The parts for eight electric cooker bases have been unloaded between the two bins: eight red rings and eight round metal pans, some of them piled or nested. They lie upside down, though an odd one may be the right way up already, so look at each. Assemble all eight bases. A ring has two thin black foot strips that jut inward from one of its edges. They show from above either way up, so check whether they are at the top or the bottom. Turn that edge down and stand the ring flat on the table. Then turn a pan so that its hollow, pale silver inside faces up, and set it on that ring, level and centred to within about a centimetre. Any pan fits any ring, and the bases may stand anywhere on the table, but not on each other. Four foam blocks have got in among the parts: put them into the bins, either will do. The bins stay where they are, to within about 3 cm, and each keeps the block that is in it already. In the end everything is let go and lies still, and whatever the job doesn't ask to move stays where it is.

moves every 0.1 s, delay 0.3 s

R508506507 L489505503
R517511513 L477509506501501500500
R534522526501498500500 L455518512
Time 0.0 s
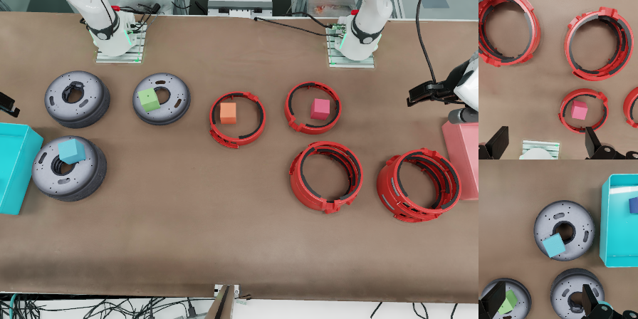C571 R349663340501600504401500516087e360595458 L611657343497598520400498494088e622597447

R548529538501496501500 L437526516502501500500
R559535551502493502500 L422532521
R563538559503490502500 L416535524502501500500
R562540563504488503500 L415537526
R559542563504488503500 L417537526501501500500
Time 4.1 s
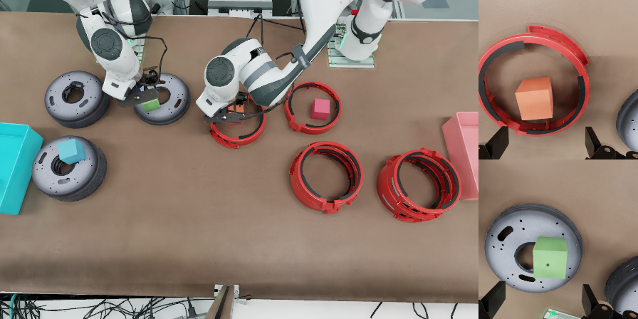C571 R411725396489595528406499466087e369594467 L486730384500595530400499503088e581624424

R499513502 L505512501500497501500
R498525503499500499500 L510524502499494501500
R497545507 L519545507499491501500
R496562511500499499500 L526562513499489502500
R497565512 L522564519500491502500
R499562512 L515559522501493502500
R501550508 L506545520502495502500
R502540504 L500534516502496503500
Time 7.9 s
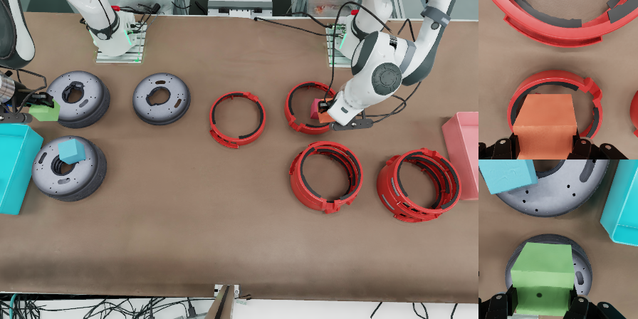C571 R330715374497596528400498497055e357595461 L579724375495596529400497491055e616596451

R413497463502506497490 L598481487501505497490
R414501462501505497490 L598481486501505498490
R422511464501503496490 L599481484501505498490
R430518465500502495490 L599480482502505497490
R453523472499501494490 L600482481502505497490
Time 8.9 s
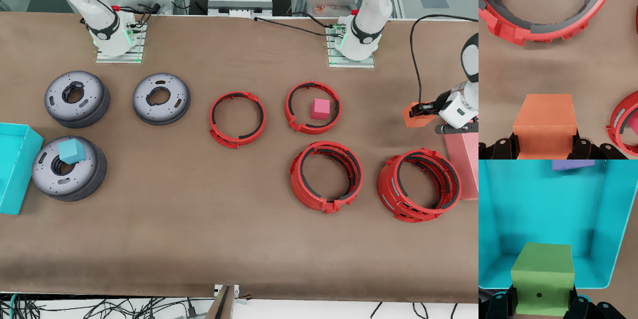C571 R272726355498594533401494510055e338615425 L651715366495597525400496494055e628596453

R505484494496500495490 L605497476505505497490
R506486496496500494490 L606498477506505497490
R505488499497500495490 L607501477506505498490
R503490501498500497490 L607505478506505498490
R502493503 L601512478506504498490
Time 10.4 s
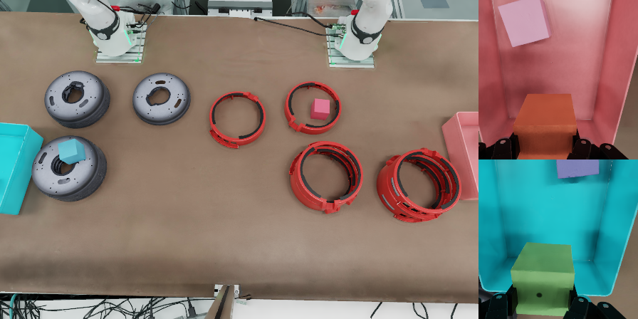C571 R273725353502595531400500509055e337617424 L729726351499596528400500498055e655620419

R499501498 L505499498
L504501499
L503502499
hold
hold
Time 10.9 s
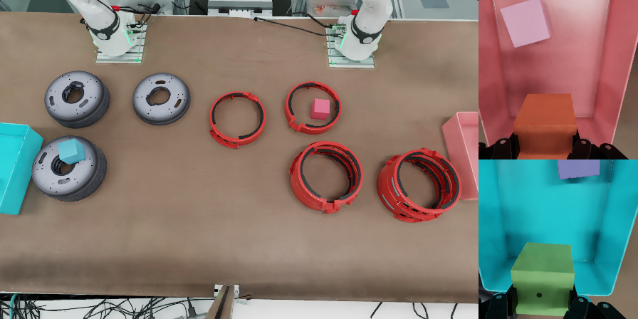C571 R273725353502595530400499509055e337616424 L730724351499596529400499500055e655621418

hold
L499498501
L499498501
L499498501
L499498502
L499498502
L499498502
L499498502
R498512499 L500510500
R497524498 L501522499
R497547497499500501490 L501546499499500499490
R497567497 L502568498
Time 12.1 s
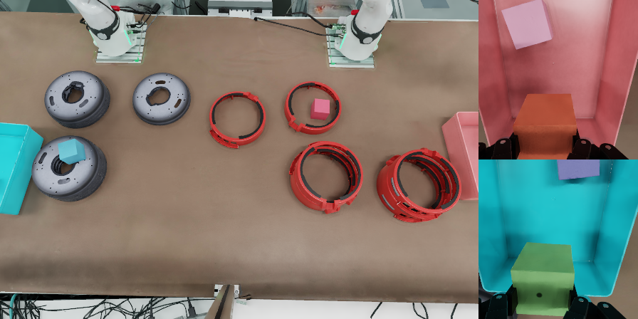C571 R273725353502595530400499509055e337617424 L730725350499596529400499500055e656623417

R499576497 L502579498
R501576497 L501580498
R501561496 L501564497
R501546495 L500549496
R502526496500503498490 L499528497498497499490
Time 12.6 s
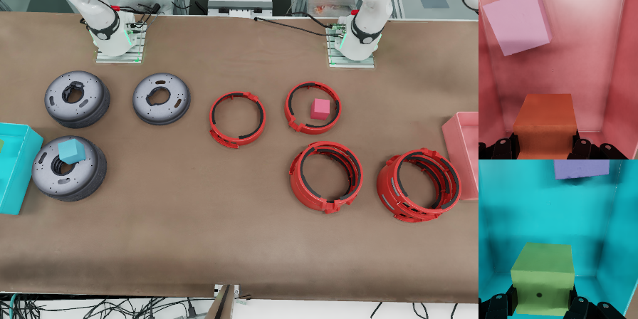C571 R272742353500596529400497508055e336621421 L731740351499595530400499502055e658627414

R503512497500503497490 L498514498499497500490
R503504495500503498521 L498506497498497500522
R502503495500503498521 L499504497498497500522
R502503495500503498521 L499504497498497500522
R502503495500503498516 L499504497498497500517
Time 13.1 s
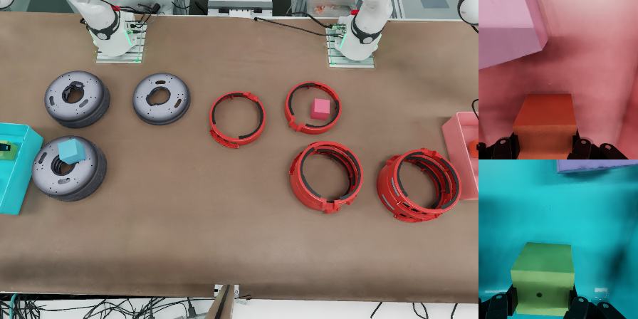C571 R272756354499595531400497507055e334627416 L731754352500595531400499502055e660633411

R502503495500503498500 L498504496498497500505
R502503495500503498500 L498504496498497500500
R502492493500502498500 L498493493498497500500
R500481490 L499481490
R508464488 L492463488
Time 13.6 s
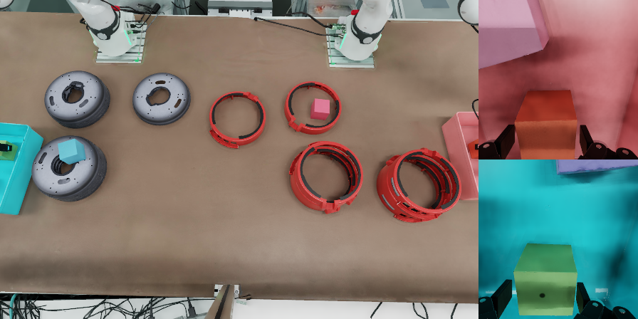C571 R273755354500595530400498508075e334627416 L730754352499595531400499502077e660633411

R517450488 L482447488
R542443495499500499476 L457441496501500500511
R564440503498500500476 L436442503501500500511
R583445513497499500476 L417451514502501500511
R595452523496499501492 L406460525
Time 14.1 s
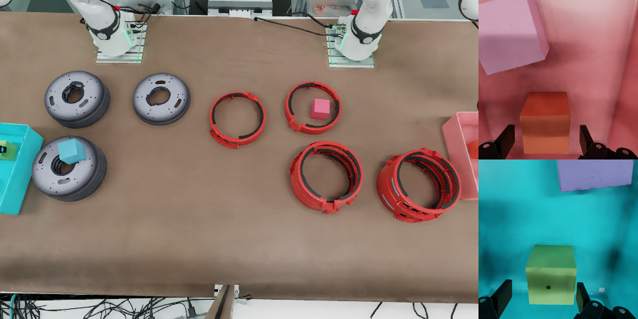C571 R274747349502595530400499509075e335625418 L729746347499596529400499500077e658630412

R599460531496498501500 L403469534502503499500
R597466535495498501500 L405473539502503499500
R594472536495498502500 L407478540502504498500
R591476536495498503500 L410481539501504497500
R590479536494497503500 L411484538500504497500
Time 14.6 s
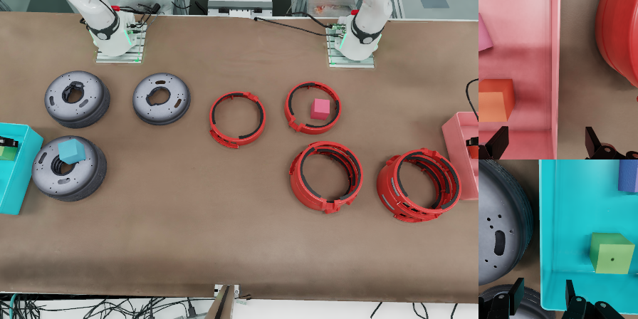C571 R300730348504596527400501510051e345611427 L703730346497596528400497499088e646615420

R590482535494497503500 L412486537499504496500
R589484534494497503500 L413488537499504496500
R589486534494498503500 L414489536499504496500
R588488533493498502500 L414491536498504497500
R589490532493498501500 L414493534498504498500
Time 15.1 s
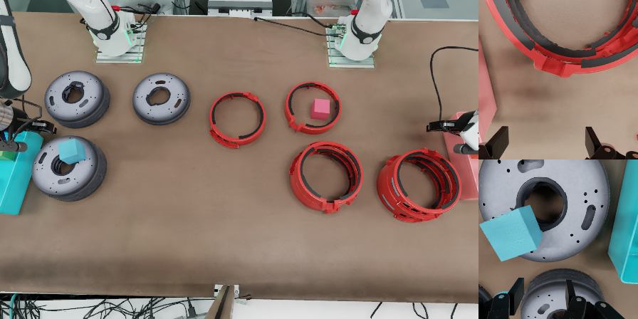C571 R340721356504597523400502508051e357599447 L663723357497595531400496502088e633601437

R589492532493499501500 L413495534498503499500
R589493531493499500500 L412497534498503499500
R589496530493499500500 L412500534498503499500
R589497530494499500500 L413502534498503500500
R588500529494499500500 L414506534498503500500
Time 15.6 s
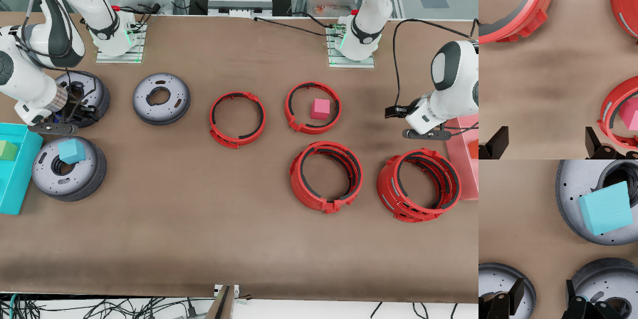C571 R376717364501598518400500506051e363595460 L629720368501595532400498507088e624596450

R587502528494499500500 L416510534497503500500
R586505527493499500500 L423518534498503500500
R586507526493499500500 L430524534498502500500
R587513525494499500500 L453529529
R588518522495499500500 L472533522
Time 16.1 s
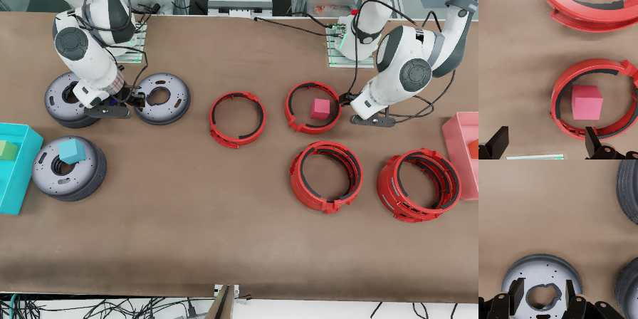C571 R411716373500599512400500505051e369594464 L594722379502595531401499511088e619595456

R588524518495499500500 L489526512
R588528514495498501500 L497518506
R582536510495498501500 L499509502
R577542509496498501500 L499505500
R556544504497498501500 L499503500
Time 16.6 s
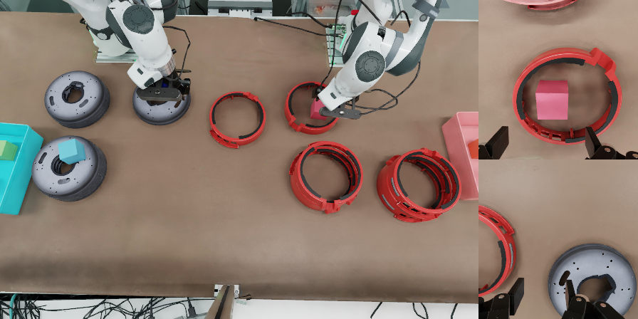C571 R445719384501600505400501505051e375596462 L578730388503595530401499513088e615595456

R537544500 L499503500
R519531496 L499503501
R508518493 L499503501
R502507493497498501500 L499502502
R500501494496498501500 L499501501
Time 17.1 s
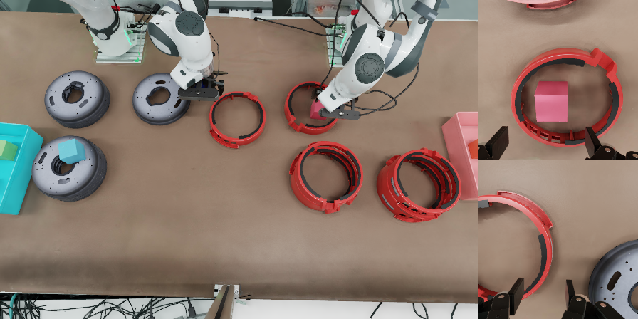C571 R468731389501600503400501505051e384601448 L578731388503595530401499513088e615595455

R499500495496498501500
R498501496496498501500
R498502497497498501500
R499502499
R499502501
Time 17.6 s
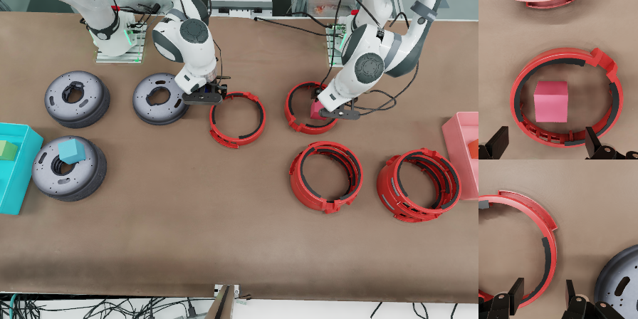C571 R470735388501600503400501504051e386603444 L578732388503595530401499513088e615595455

R499501501
R498501501
R498501501
R498501501
hold
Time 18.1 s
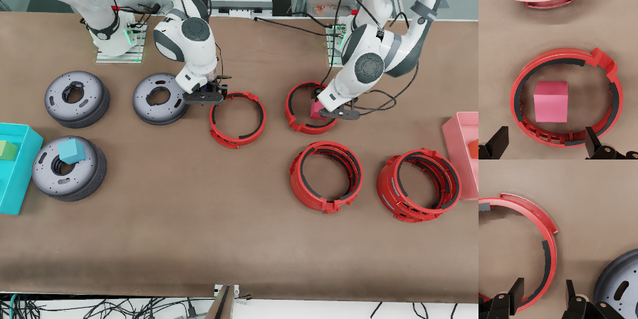C571 R470736388500600501400500503051e386604445 L578732388503595530401499513088e615595455

hold
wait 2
R500508505500507500500 L500512501
R501518510500514500500 L500523503499500500500
R502538518500522500500 L501544510
R504554524501527500500 L502559517
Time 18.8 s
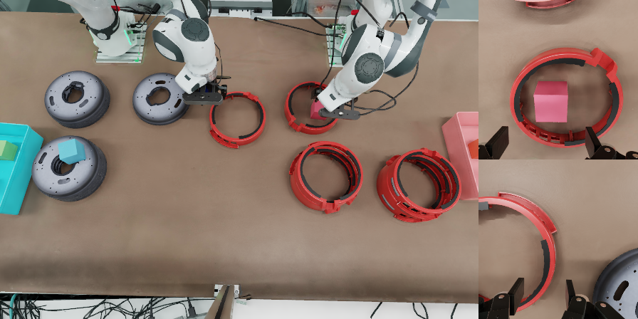C571 R470736388500600501400500504051e387604444 L578732388503596530401499513088e615596454

R505562519501520500500 L503560520
R504562511502511500500 L503554519
R504552502502505500500 L502541514
R503542497 L502530510
R504525495 L502516507
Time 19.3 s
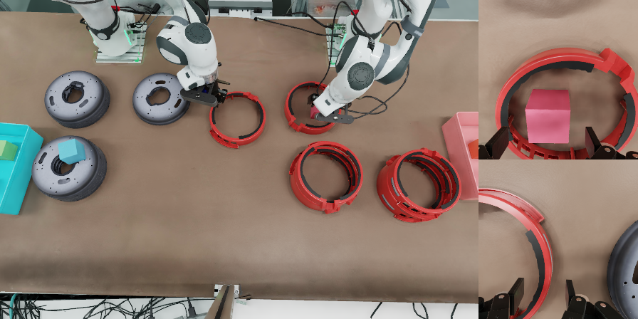C571 R470747394501600500404501528051e390606443 L578746391502596528401498512088e613597448

R506513495 L504507507500502498500
R508505496 L504501505
R507501496 L504498504499502498500
R506502497 L504498503499502498500
R505502497 L504498503499502498500
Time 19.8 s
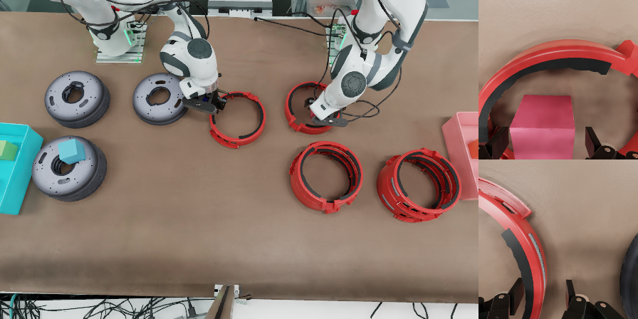C571 R469762395501600501405500532051e396612436 L578758395501595530401498511088e611601439

R503503497500500501460 L504498503499502498460
R502503498500500501460 L504497503499502498460
R501503499500500501460 L503497503499502499460
R500502500501500501464 L502497502499502499460
R499501501501500501481 L502497501499501500460
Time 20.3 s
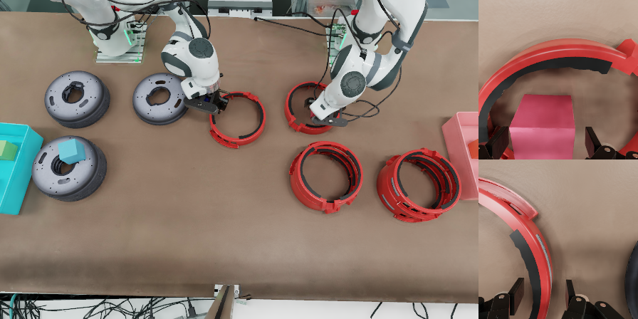C571 R470761394501600501405501532043e396612436 L578758395502595530401498511080e611601439

R499501501500500500481 L502497501499501500460
R499501501500500500481 L502485501499500500460
L502474500499500500460
L512456494499495500490
L522441490499489499490
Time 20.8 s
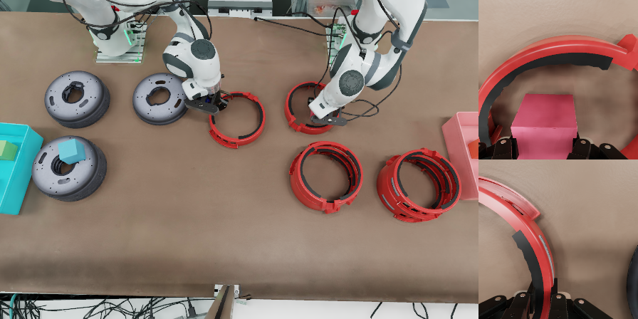C571 R471762394500600501405500532018e397613435 L579758396503595530401499513054e611601440

L541437481497478499490
L556438474495468500490
L568447470495463501490
L572455469496462502490
L572463468497463502490
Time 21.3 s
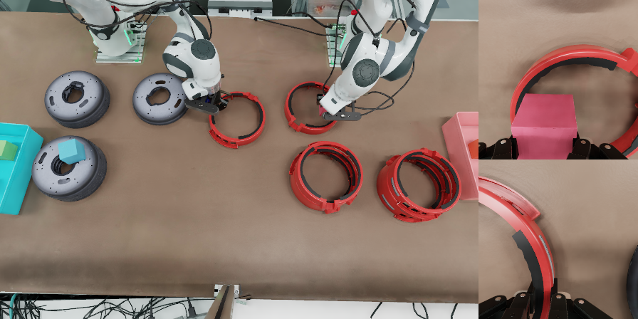C571 R471762394500600501405500532018e397613435 L584746392504596527400502506054e615597450

L571468466498464503490
L570471463499466503490
L571472458500467504490
L573474455501468504490
L574477452501469505490
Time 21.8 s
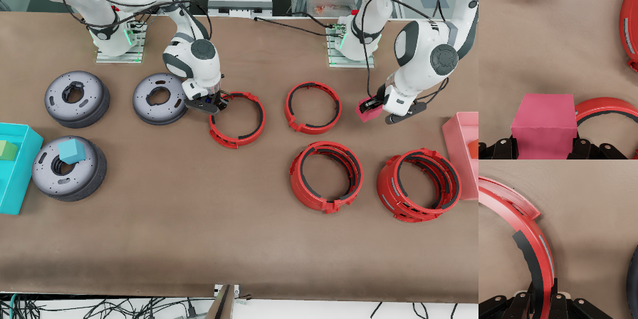C571 R471762394500600501405500532018e397613435 L615728379494598517410502456054e622594465

L575482450502470505490
L576488448503470506490
L577492446504470507490
L578495444504470508490
L580497443504469508490
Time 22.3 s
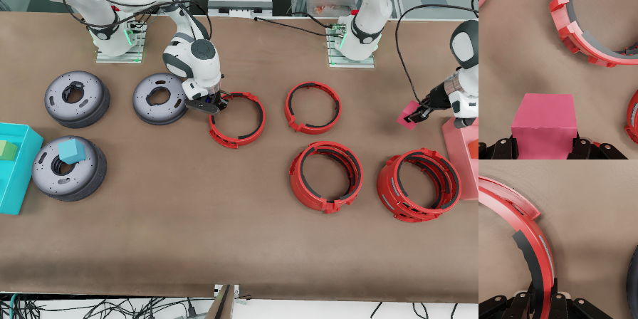C571 R471762394500600501405500532018e397613435 L645717366487599509435498424054e627594462

L581499442504469508490
L582502442504470509490
L583504442504471509490
L584509442504475508490
L585513442504480508490
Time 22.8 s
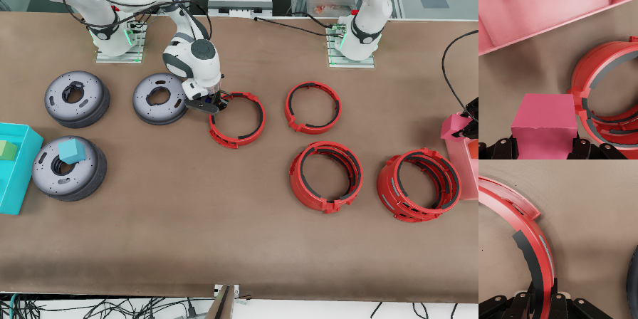C571 R471762394500600501405500532018e397613435 L674712351480598503470496405054e636599445

L579523445503488506490
L574531447502494505490
L553539458502498504490
L534543467501500504490
L516533477500501504490
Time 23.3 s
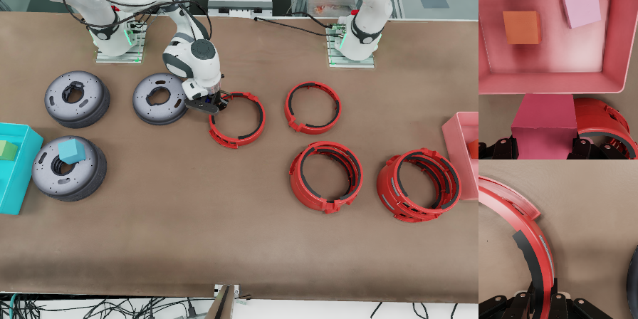C571 R471762394500600501405500532018e397613435 L704712336474597499499498400054e649612426

L506521484500501504490
L502509488499501504490
L501504491499501504490
L501504492499501504490
L500506494499501505490
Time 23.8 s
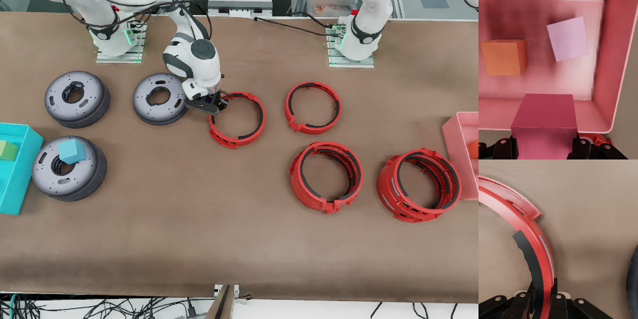C571 R471762394500600501405500532018e397613435 L715723328474597500501501400054e658625415

L502507494499501504490
L504507494
L504504495
L502500496
L500497498
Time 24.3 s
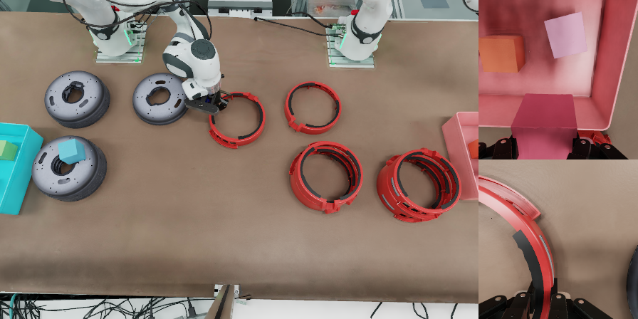C571 R471762394500600501405500532018e397613435 L714724327471596500501500400054e659627414

L499496500
L499497502
L499498503
L499499503
L499499503
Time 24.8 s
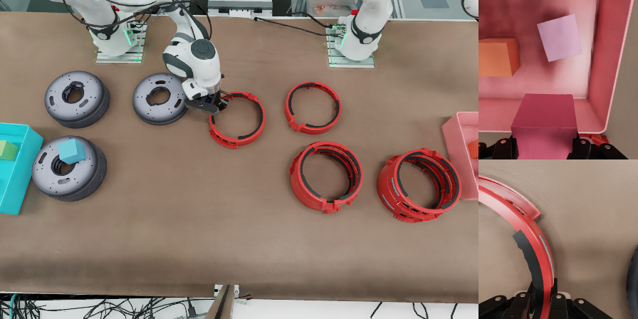C571 R471762394500600501405500532018e397613436 L715724326470595500500499400054e660630413

L499499503
L499499503
L499499503
R500487501 L500511502500499499490
R500474501 L501523501
R505448501500503497490 L501546500
R510423502500507494490 L502566498498499498490
R517400503502516486490 L501575495
R519388505502523480490 L500577494
R518390507504528475490 L500562494
R514397508505531472490 L501547493
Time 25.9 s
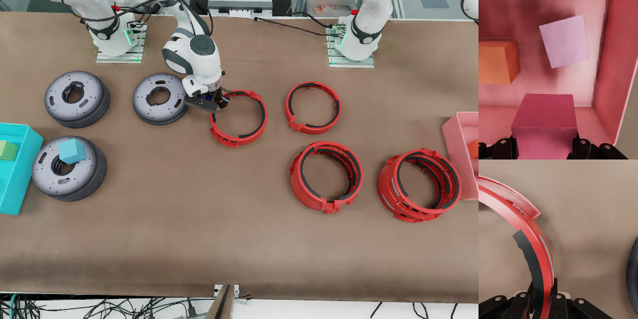C571 R474754394504600501407503537018e394610439 L716735327470595499500500400054e661632412

R515404508508532470490 L500528494499500499490
R516409507509532470490 L499514494499501500490
R520411506512531470490 L500505494499500500522
R524411506514530469490 L501503493499500499522
R528412506518529468490 L501503493499500499522
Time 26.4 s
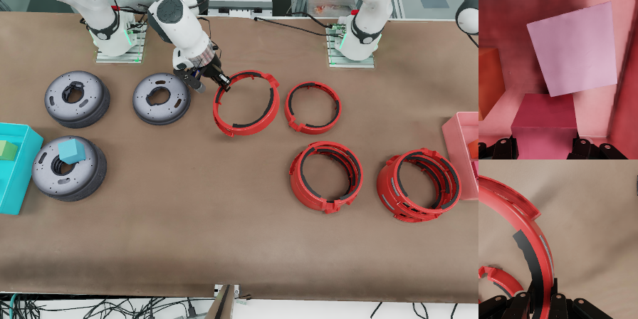C571 R486718395537593502435524572018e382598457 L715754328470595500500500400054e662639408

R530413507520527467490 L501503493499500499517
R533415509522524466490 L501503493499500499505
R535415509524522465490 L501503493
R536418508526519465490 L505493494
R535420506528517464490 L509482496
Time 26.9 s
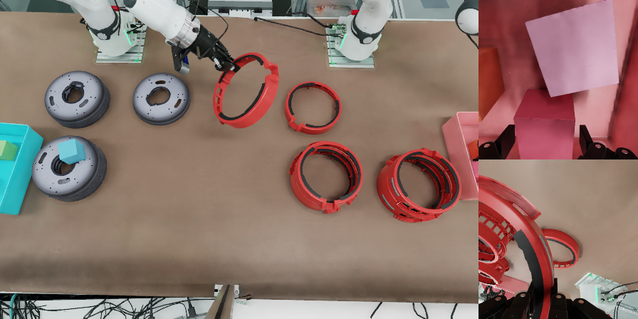C571 R496691396570571499482518597018e375594470 L715754328470595500500500400076e662639408

R534425505529514463490 L506463499
R532428504530513463490 L501447504
R530433503529510464490 L478435512502499502466
R530437501528508466490 L457429518503499502466
R528445500522505472490 L435434524504498505467
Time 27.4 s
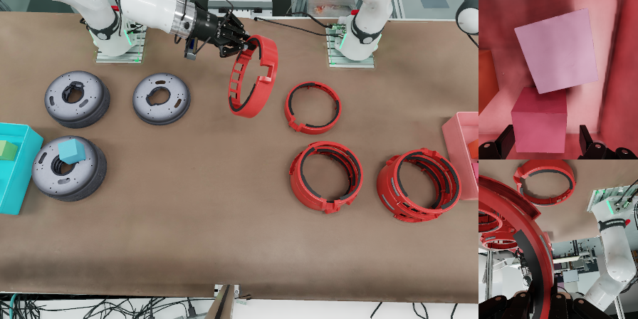C571 R509669399593538499510479597018e373594473 L716750325471596498500497400076e662638409

R526453498517503478490 L419441529505498508481
R520463497510502485490 L410449534506497512500
R514469495505502489490 L408454535506495516500
R510474495502502492490 L407457533505494519500
R507476495500502493490 L407460532505494521500
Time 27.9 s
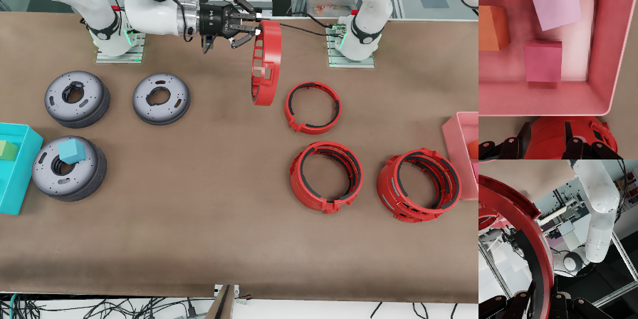C571 R517655401600507498506446584018e374594471 L700726325465594498500497400042e655624416

R506476495499502493490 L407461531506494521500
R506476496499502494490 L407462530506494521500
R505480496499502495490 L406463528506495520500
R503488498498501497490 L406464528506495519500
R501494499 L406465529507495519500
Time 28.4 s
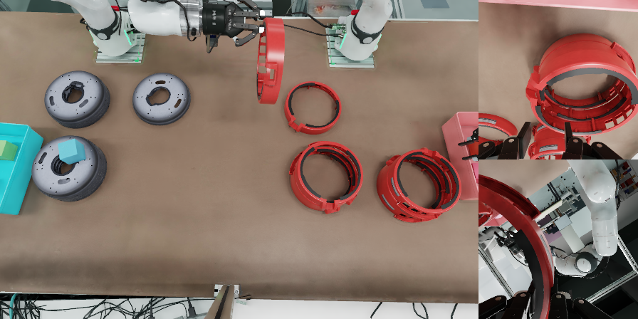C571 R519652400600503498504442581018e374594470 L668710332444583500504503400042e646611425

L406465529507495519500
L406466529507496519500
R499501500 L407467529507496519500
R499502501 L407468529508496519500
R499502501 L408469529508496519500
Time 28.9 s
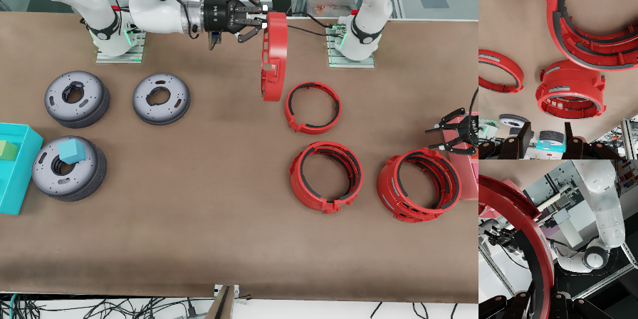C571 R521647399600500497503442582018e374594470 L633697337424565501507510401042e639604434

R499502501 L409470529508497519500
R499502501 L409470529509497520500
R499502501 L409471529509498521500
R499502501 L410472528509498521500
L410474528510498522500
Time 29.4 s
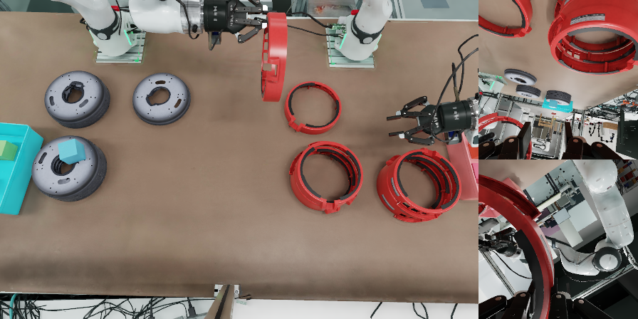C571 R521647399600500497503443582018e374594470 L602686341411545502507517402042e633600440

L411475527510499523500
L415478526510499520500
L420481524509500517500
L437488519507500511500
L452494514505500506500
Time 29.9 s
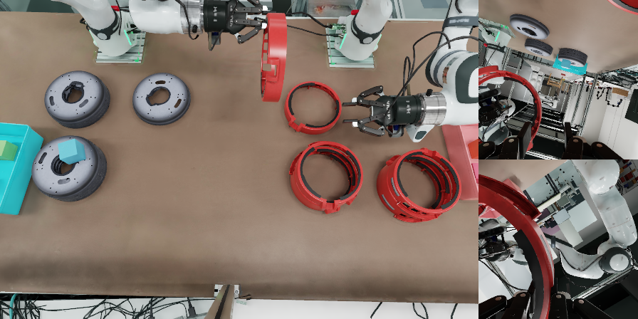C571 R520648400600500497503443582018e374594470 L564675347401514503501527404042e627598443

L474499508503499502500
L488502505503499500500
L497504504
L500504503
L499504503
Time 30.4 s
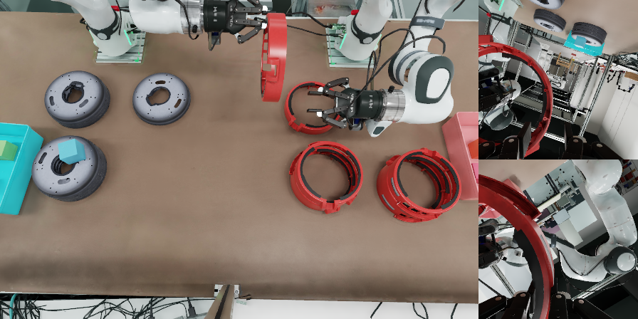C571 R520648400600500497503443582018e374594470 L542670352400500504496532405042e623598443

L499504504
L499503504
L499502504
L499500503
L499499502
L499498501
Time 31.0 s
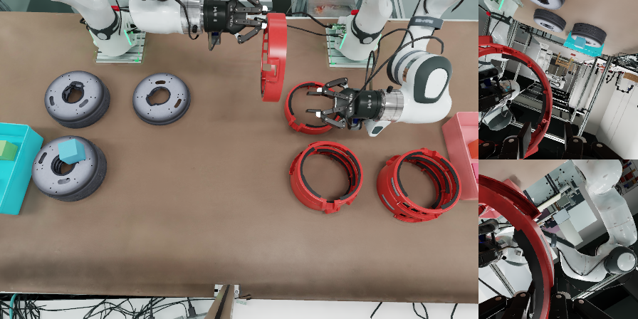C571 R520648400600500497503443582018e374594470 L542671352400500504496533406042e622598443

L500497501
L501497501
L501498501
hold
hold
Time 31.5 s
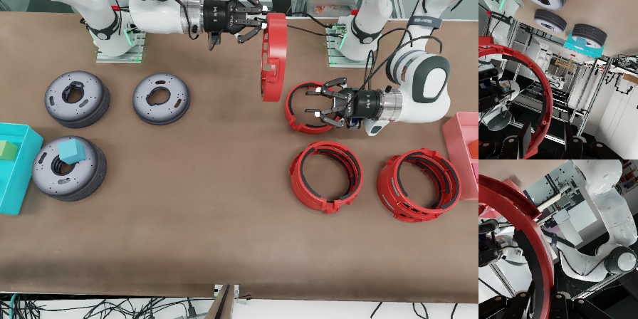C571 R520648400600500497503443582018e374594470 L542671353400500504497534406042e622598443

hold
hold
hold
hold
L488500501499500501500
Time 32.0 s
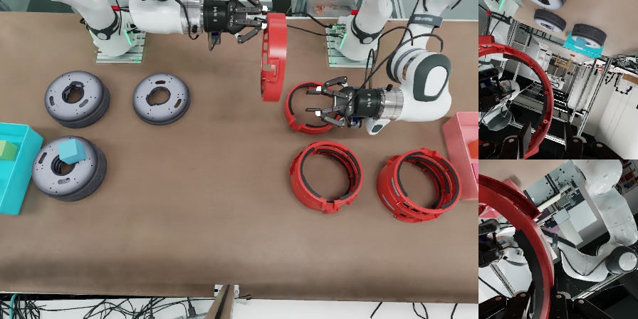C571 R520648400600500497503443582018e374594470 L542671353400501503497534406042e622598444

L476500502
L456501503498500502500
L441501504498500502500
L441502504497500502500
L447502502
L461502498
L470502493
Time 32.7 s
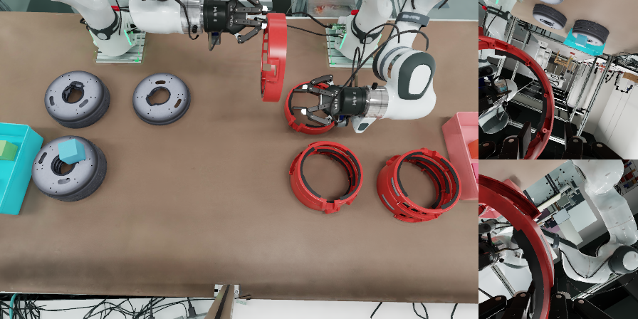C571 R520648400600500497503443582018e374594470 L532670354400499502497535406042e620598444

L481502490
L488502489
L492503489
L494503489
L494503489
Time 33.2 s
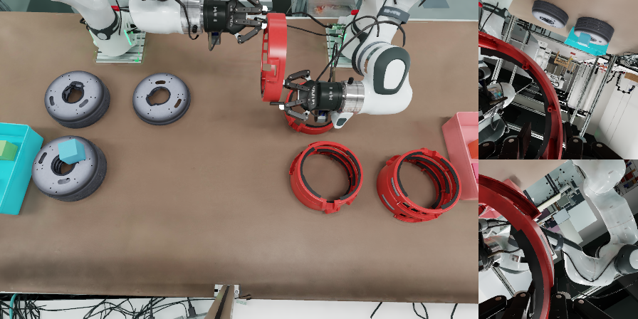C571 R520648400600500497503443582018e374594470 L517670357400500502498534406042e617598445

L494503489
L495503490499501501460
L496502493499501501460
L499501496500501501460
L501500499500500500473
